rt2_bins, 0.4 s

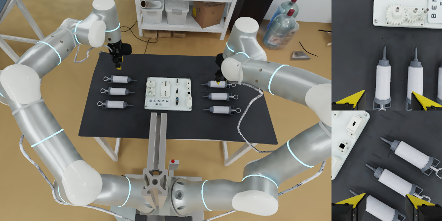R 601 -299 187, 0 0 -100, 50 -86 0, 49. L 696 305 184, -1 -1 -100, -100 -1 1, 58. Camera -95 20 1034, 49 0 -87, 4 -100 3

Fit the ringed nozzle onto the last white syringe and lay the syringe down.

1 128 128 128 128 128 128 105 128 128 128 128 128 128 79
